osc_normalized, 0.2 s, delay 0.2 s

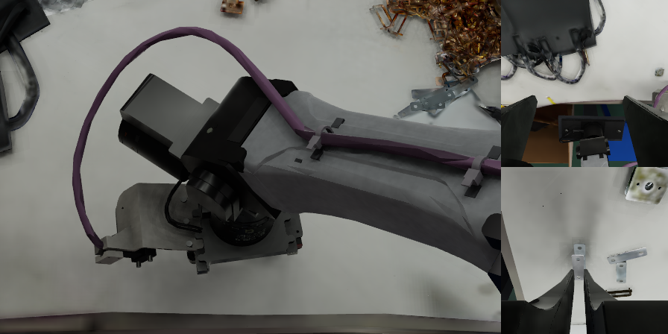R 174 -13 24, -6 7 -100, 99 15 -4, 9. L 270 305 306, 44 0 -90, 2 -100 1, 87. Camera 0 -2 703, 35 2 -94, 0 -100 -2

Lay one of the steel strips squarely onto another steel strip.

[0.002, 0.002, -0.002, 0.007, -0.007, -0.005, 1.00, 0.000, 0.000, 0.000, 0.000, 0.000, 0.000, -1.00]
